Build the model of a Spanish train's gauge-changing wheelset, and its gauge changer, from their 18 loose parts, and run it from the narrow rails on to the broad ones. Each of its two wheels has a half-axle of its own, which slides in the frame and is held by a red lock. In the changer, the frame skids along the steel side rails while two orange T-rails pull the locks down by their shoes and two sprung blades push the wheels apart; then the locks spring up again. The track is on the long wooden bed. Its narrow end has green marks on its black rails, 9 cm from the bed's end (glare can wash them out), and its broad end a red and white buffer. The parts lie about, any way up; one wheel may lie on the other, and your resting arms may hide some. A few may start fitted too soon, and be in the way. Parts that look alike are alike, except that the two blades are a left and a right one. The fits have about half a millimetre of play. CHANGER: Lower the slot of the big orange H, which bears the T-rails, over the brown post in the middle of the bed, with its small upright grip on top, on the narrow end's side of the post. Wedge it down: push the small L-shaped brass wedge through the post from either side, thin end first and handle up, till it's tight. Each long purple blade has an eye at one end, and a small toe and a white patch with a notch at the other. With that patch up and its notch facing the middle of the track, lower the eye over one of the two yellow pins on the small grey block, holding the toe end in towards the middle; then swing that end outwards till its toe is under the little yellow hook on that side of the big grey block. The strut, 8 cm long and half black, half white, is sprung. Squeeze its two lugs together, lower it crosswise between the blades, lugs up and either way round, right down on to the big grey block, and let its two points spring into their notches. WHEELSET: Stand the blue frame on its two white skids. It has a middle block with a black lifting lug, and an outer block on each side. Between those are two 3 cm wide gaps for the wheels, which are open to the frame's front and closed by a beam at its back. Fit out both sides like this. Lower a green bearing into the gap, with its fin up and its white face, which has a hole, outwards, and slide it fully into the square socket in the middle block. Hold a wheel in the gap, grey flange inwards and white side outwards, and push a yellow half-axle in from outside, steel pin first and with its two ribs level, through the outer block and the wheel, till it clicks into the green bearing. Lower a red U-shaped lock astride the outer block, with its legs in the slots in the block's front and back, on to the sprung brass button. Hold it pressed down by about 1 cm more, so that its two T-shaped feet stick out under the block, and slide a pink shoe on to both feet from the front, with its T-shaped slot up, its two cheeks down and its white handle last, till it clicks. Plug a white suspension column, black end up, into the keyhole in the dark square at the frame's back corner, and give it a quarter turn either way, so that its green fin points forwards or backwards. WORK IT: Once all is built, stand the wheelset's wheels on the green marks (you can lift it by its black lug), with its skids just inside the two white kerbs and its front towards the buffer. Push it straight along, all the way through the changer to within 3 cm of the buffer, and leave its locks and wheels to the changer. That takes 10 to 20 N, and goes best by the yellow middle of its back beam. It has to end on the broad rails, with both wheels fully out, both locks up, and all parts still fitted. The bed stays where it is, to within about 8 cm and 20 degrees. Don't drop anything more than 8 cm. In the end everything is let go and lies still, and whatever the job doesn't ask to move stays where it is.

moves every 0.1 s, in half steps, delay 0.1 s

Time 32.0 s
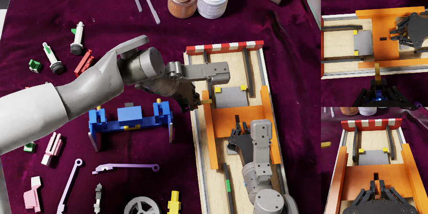C571 R552757324492549587600501509009e575719189 L524738333550587504509500400012e425662288

R494508498
R496504498
hold
hold
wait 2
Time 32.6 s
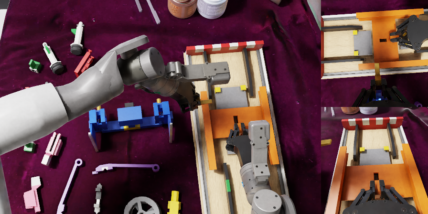C571 R552758324492549587600501509009e575719189 L524738333550587504509500400012e425662288

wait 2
R500502500
R500504500
R500508500
R500512502
R500514502
